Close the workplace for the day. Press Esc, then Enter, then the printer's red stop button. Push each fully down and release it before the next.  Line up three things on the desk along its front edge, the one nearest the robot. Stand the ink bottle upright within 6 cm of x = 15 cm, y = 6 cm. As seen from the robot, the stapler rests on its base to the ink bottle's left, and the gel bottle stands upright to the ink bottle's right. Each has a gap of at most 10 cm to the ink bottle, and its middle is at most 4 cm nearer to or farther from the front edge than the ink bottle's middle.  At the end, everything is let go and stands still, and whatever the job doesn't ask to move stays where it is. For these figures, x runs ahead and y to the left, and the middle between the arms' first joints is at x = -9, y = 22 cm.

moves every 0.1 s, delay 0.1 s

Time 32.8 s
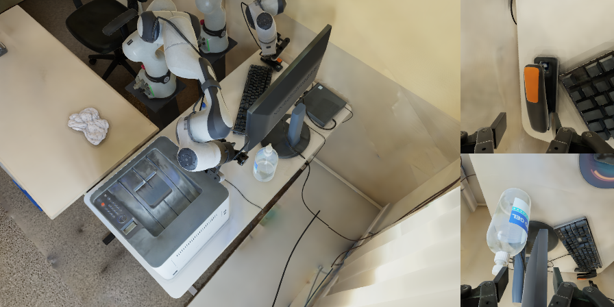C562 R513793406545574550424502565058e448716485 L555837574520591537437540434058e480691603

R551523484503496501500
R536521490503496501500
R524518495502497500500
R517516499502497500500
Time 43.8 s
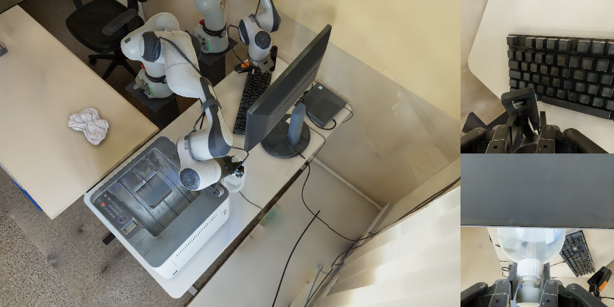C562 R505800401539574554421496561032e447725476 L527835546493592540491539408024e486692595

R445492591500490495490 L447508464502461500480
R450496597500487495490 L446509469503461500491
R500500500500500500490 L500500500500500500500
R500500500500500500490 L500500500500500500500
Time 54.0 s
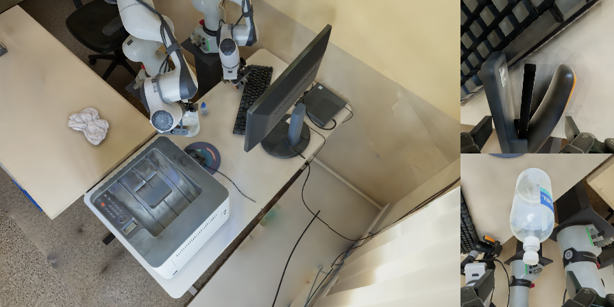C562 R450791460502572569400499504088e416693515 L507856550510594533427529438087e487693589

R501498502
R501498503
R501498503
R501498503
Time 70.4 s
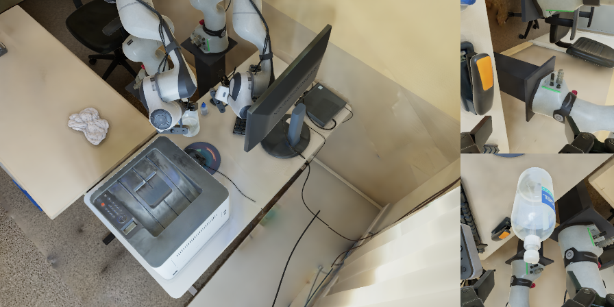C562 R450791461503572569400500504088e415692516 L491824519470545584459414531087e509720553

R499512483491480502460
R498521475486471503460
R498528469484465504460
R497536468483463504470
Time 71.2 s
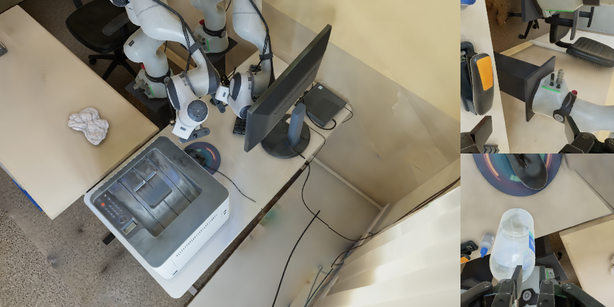C562 R450806448471586542411492455024e422693514 L491824519470545584459414531087e509720553

R484580496491478499500
R486572500493482499500
R487563500494485499500
R491549499495488499500
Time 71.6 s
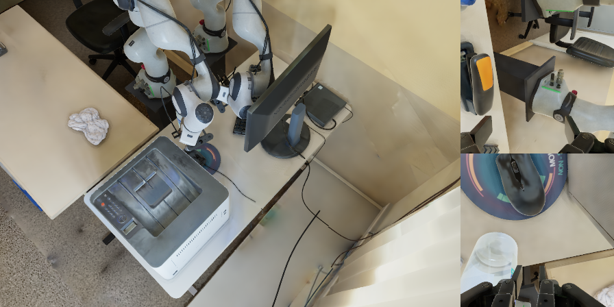C562 R447828445464589528421487439024e427695511 L491824519471545584459414531087e509720553

R493538499496489499500
R496523499497492499500
R498512499498494499500
R499504499498495498500
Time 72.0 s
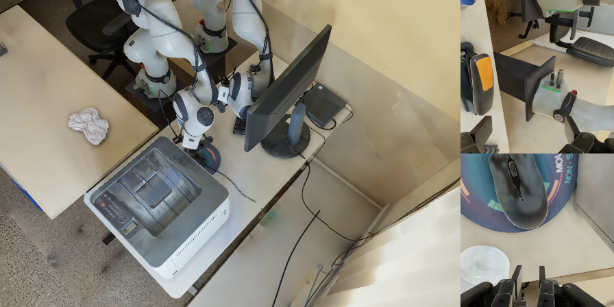C562 R445839445462589524426486435024e431696508 L491824519471545584459414531087e509720553

R499501499498496498500
R499500499498496498500
R499500500498497498500
R499500501498497498500
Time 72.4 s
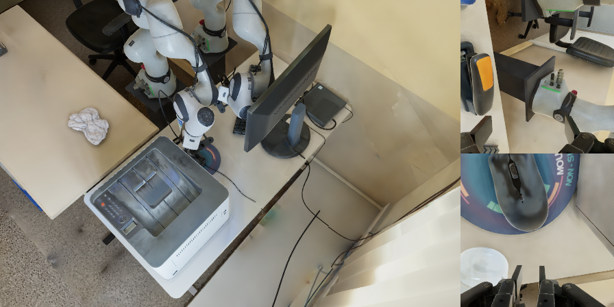C562 R445840445462589523427486433024e432697508 L491824519470545584459414531087e509720553

R498500503
R498498503
R499496503
R500495502
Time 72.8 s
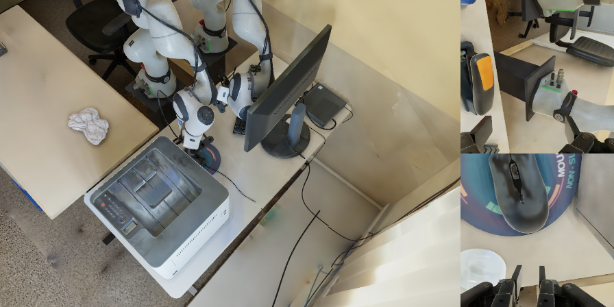C562 R444841445462590521428485432024e431696508 L491824519471545584459414531087e509720553

R501496501
R501498501
hold
hold
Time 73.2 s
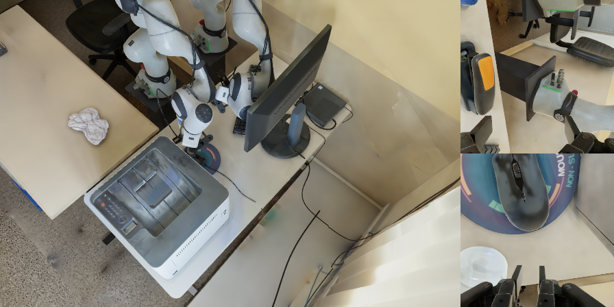C562 R445840445463591520428486432024e429696509 L491824518471545584459414531087e509720552

R499502500
R499502499
R499502499
R500502499
R498515499
R496529499
R495542498
R494550498
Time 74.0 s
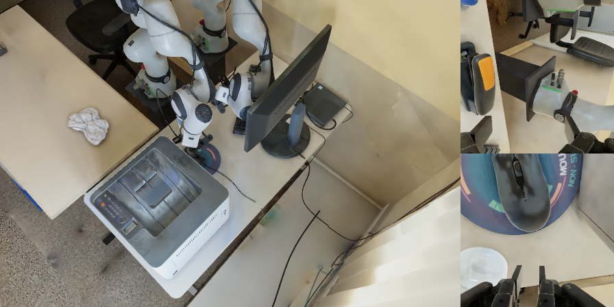C562 R444842446463591520428486432024e430696508 L491824518471545584459414531087e509721552

R499546495
R504538493
R511525490
R517514485
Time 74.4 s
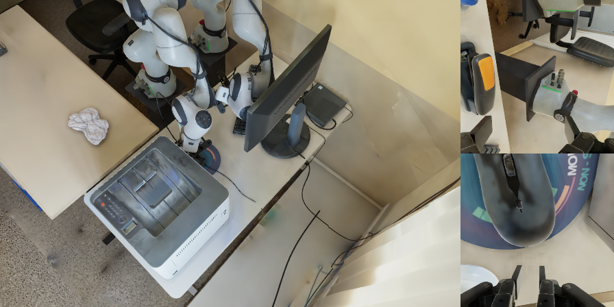C562 R442853446461590519430485431024e437700503 L491824518471545584459414531087e509721552

R520507483
R520504482
R519504484502503500500
R518505486503503500500
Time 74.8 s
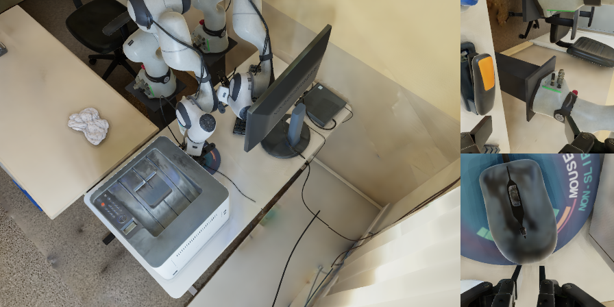C562 R446855442462591518430484431024e440702501 L491824518471545584459414531087e509721552

R518506487503503500500
R518507486503502500500
R514507490503502500500
R510507493503502500500
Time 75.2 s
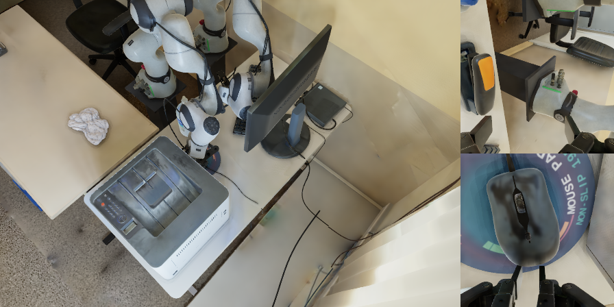C562 R450854438462591518429484431024e442704499 L491824518471545584459414531087e509721552

R507507496503502500500
R505506498502503500500
R505506499502503500500
R504505499
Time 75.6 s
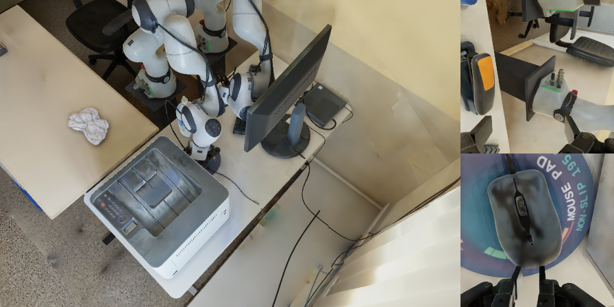C562 R451855437462591519429485431024e444705498 L491824518471545584459414531087e509721552

R503505499
R502504499
R501502500
hold
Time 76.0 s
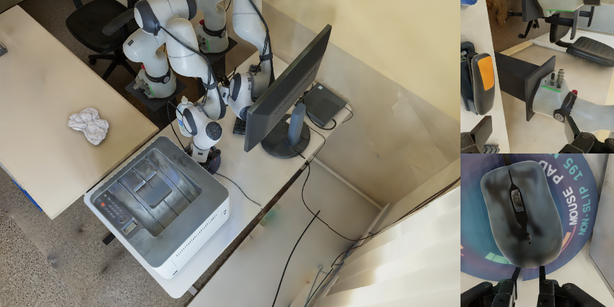C562 R452856437462590521428485432024e445706497 L491824518471545584459414531087e509721552

R501498501
R501497501
R500497501
R500497501
R500497501
R500497501
R500497501
R500497501
R496488504
R493479508
R492465510500500500540
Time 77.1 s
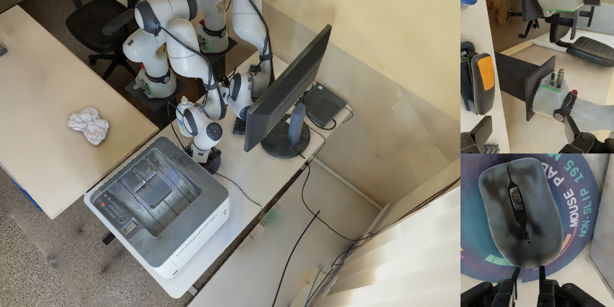C562 R452856437462590521428485432024e445706497 L491824518471545584459414531087e509721552

R490454511500499500540
R491449511499499500540
R491449510499498500540
R491457509499498501536
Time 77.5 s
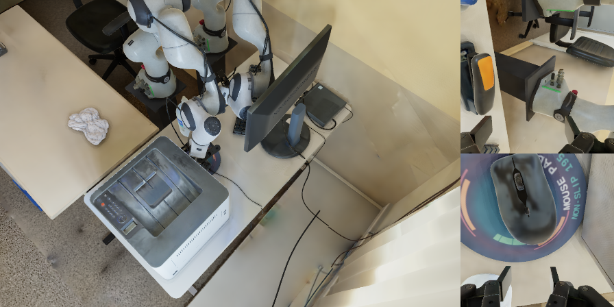C562 R452845438464590522427487433058e439701502 L491824518471545584459414531087e509721552

R491465508498498502524
R491479506498499502511
R491490504498499503500
R491498502498499503500
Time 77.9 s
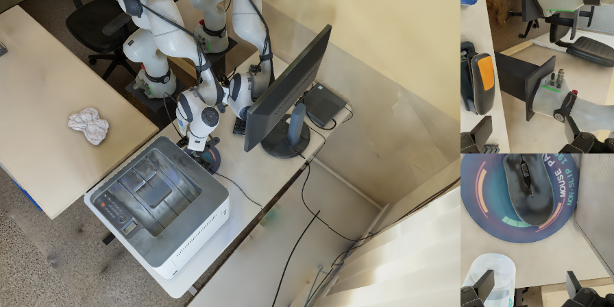C562 R452834440465591522427489432088e432697507 L491824518471545584459414531087e509721552

R490501501498499504500
R491501500498499504500
R491500500498499504500
R494500500498500503500
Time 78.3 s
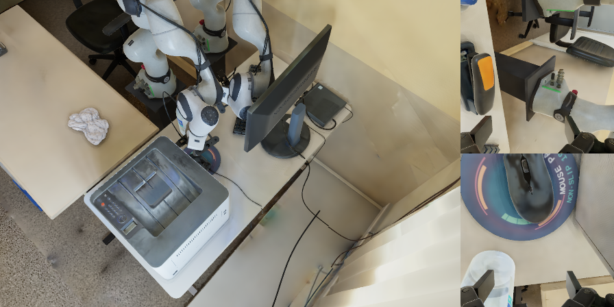C562 R451834441464591522428488432088e431697508 L491824518471545584459414531087e509721552

R496500500
hold
hold
hold
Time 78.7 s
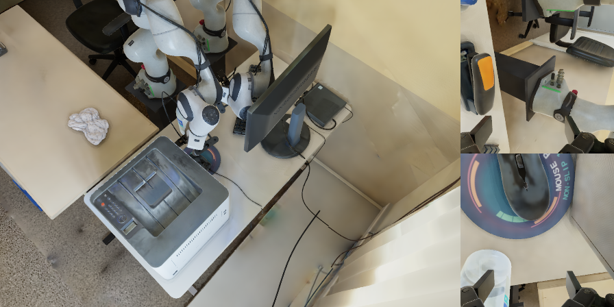C562 R450834441462590521428486432088e431696508 L491824518471545584459414531087e509721552

hold
hold
hold
hold
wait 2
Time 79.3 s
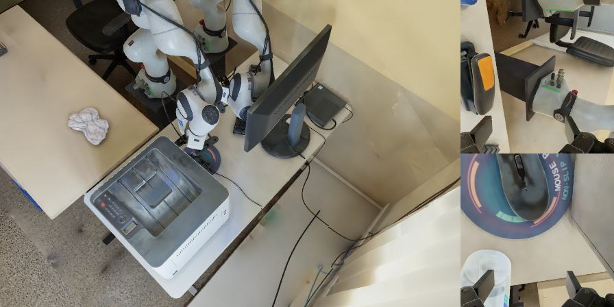C562 R450834441462590521428486432088e431696508 L491824518471545584459414531087e509721552

hold
hold
hold
hold
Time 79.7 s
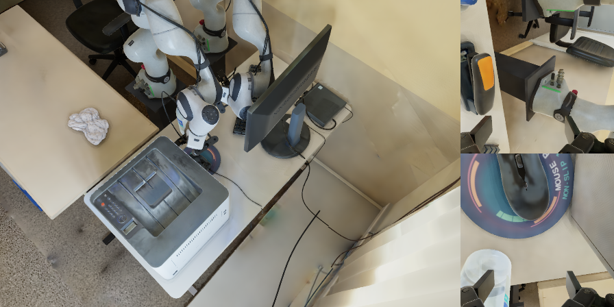C562 R450834441462590521428486432088e431696508 L491824518471545584459414531087e509721552

hold
hold
hold
hold
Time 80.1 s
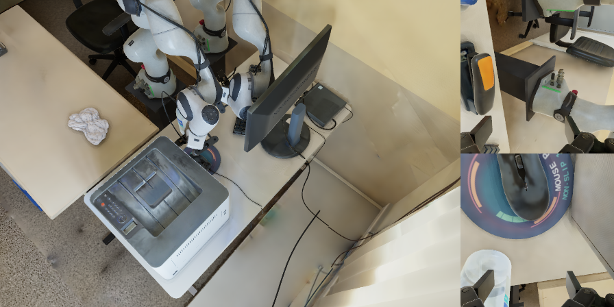C562 R450834441462590521428486432088e431696508 L491824518471545584459414531087e509721552

done
